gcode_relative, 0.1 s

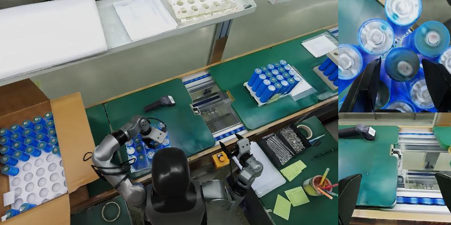R 238 -275 156, 88 38 -28, 38 -92 -3, 82. L 242 62 149, -25 -36 -90, -83 55 2, 47. Camera -89 18 1059, 48 -2 -88, -7 -100 -1

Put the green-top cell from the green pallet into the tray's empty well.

T2 G91 G1 X1.8 Y4.4 Z16.2 A-0.2 B-0.1 C3.6 S81.8
